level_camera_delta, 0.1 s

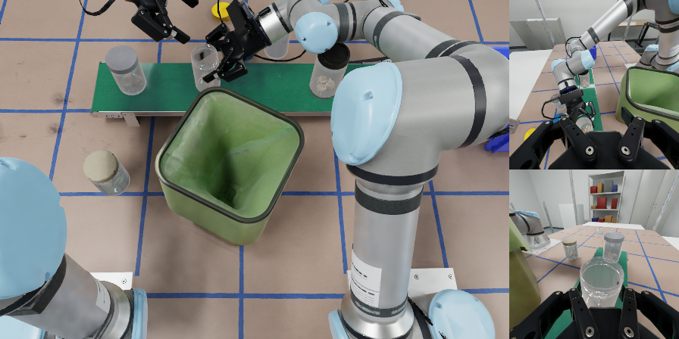R -104 784 584, -83 45 -31, -35 0 94, 65. L -102 582 537, 72 69 -10, -12 -1 -99, 87. Camera 926, 2 93 38, 100 -3 0

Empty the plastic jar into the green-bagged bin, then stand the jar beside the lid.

R500500500500500500460 L503486428500505497499
